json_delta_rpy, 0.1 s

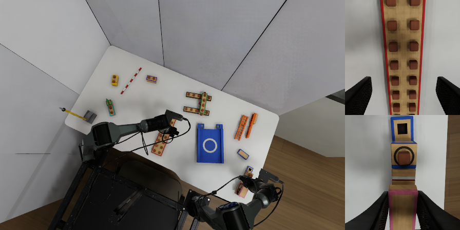R 205 -515 82, 3 2 -100, -12 -99 -2, 31. L 280 11 85, 1 0 -100, 2 -100 0, 77. Camera 153 -96 1151, 20 10 -97, 42 -91 0

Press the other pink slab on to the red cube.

{"right": {"position": {"x": 0.0, "y": -0.2, "z": -0.8}, "rotation": {"roll": 0.2, "pitch": 0.2, "yaw": 0.2}, "grip": 0.00}, "left": {"grip": 0.78}}
